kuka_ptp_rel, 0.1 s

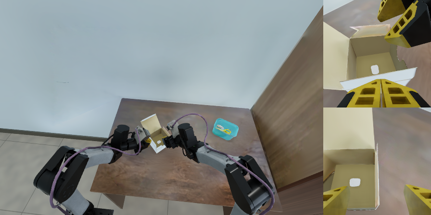R joints 33 105 59 9 -6 -5, 402 -28 86, 60 52 -61, 65 -76 0, 64. L joints -20 97 40 25 35 19, 355 81 86, 45 -77 -45, -86 -52 2, 0. Camera -46 0 864, 64 3 -77, 8 -100 3

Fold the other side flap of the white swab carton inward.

R: GRIP(63.0)
L: PTP_REL {A1 -0.39, A2 0.46, A3 0.37, A4 0.21, A5 -0.43, A6 -0.30}
